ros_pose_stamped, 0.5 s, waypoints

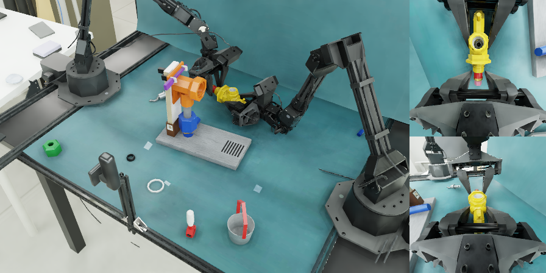R 190 24 31, 21 97 -11, 98 -21 -1, 40. L 205 105 31, -3 -27 -96, -99 17 -2, 36. Camera -682 -439 796, 61 40 -69, 55 -84 0
right_pose: {position: {x: 0.1901, y: 0.0239, z: 0.0310}, orientation: {x: -0.581, y: -0.463, z: -0.519, w: 0.422}}
right_gripper: {position: 0.0399}
left_pose: {position: {x: 0.2047, y: 0.1049, z: 0.0313}, orientation: {x: 0.637, y: -0.759, z: 0.095, w: 0.097}}
left_gripper: {position: 0.0357}

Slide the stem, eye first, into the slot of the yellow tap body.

right_pose: {position: {x: 0.1900, y: 0.0238, z: 0.0311}, orientation: {x: -0.582, y: -0.464, z: -0.518, w: 0.421}}
right_gripper: {position: 0.0000}
left_pose: {position: {x: 0.0856, y: 0.1912, z: 0.1659}, orientation: {x: 0.744, y: -0.660, z: 0.048, w: 0.093}}
left_gripper: {position: 0.0360}
